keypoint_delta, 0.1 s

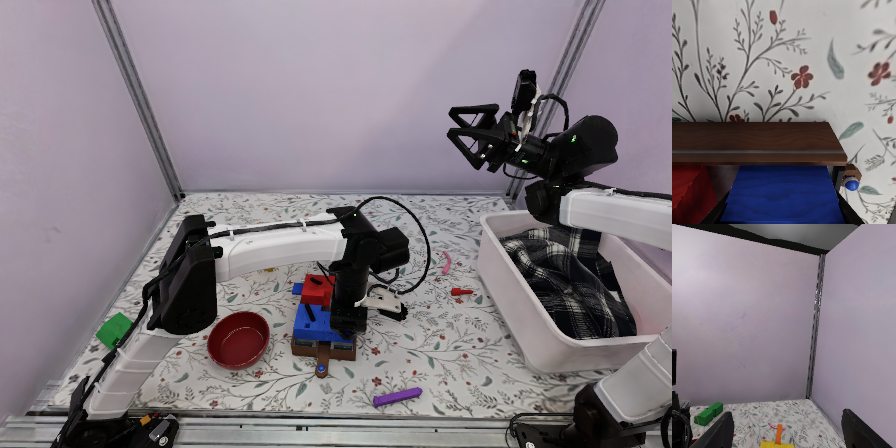R 203 218 524, -92 -30 23, 28 -10 96, 72. L 21 574 370, -2 100 -2, -9 -2 -100, 60. Camera 649, 0 64 77, 100 1 0

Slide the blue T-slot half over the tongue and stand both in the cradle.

R500500500499500496501500504 L499505499506501543499499460
